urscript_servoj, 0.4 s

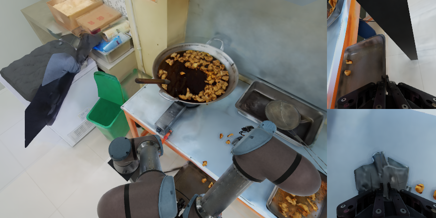R joints 85 -60 116 -147 -90 -18, 545 -215 44, 2 0 -100, -25 97 -1, 13. L joints -41 -48 148 -182 -55 -217, 32 -92 -35, 52 -27 -81, -84 2 -54, 4. Camera -119 -67 1189, 42 34 -84, 63 -78 0
servoj([1.4918, -1.0447, 2.0248, -2.5652, -1.5691, -0.3175]) # right
rq_move(217) # right
servoj([-0.7134, -0.8291, 2.5847, -3.1719, -0.9637, -3.7939]) # left
rq_move(243) # left

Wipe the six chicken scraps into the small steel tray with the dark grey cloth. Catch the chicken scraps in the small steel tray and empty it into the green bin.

servoj([1.5289, -0.8582, 1.6730, -2.4613, -1.5484, -0.2792]) # right
rq_move(255) # right
rq_move(254) # left
